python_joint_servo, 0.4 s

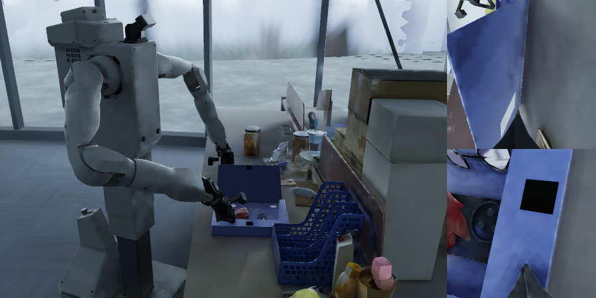R joints -52 -47 90 95 -91 -27 -15, 548 -83 66, 33 47 -82, 50 -82 -27, 0. L joints 19 79 -82 -86 -53 -18 -55, 354 400 71, 53 -81 -23, -13 19 -97, 0. Torso joints -216. Base. Head 19 55. Camera 1031 -1390 884, -35 87 -34, 93 37 0
right.servo_j([-0.910, -0.829, 1.573, 1.655, -1.593, -0.474, -0.258])
right.gripper.move(0.000)
left.servo_j([0.330, 1.373, -1.424, -1.495, -0.923, -0.314, -0.964])
left.gripper.move(0.000)
torso.move(-0.216)
base.move(0.000, 0.000, 0.000)
head.move(0.327, 0.956)

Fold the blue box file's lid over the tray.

right.servo_j([-0.912, -0.826, 1.574, 1.654, -1.601, -0.488, -0.280])
left.servo_j([0.329, 1.358, -1.424, -1.494, -0.923, -0.302, -0.941])
